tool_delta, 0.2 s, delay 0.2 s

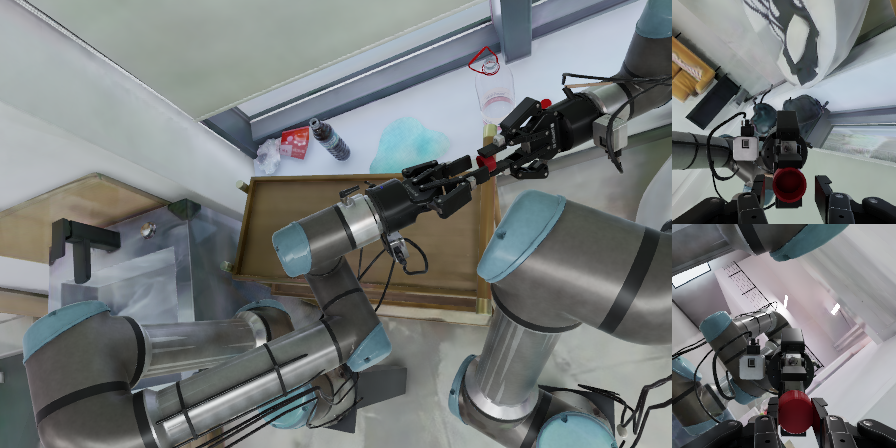R -26 703 286, -86 -27 -42, -5 -79 61, 30. L -51 694 273, 86 30 42, -51 55 66, 45. Camera 1347, -36 89 27, 93 37 0

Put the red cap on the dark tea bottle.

R500500500500500500470 L425499425489514498540
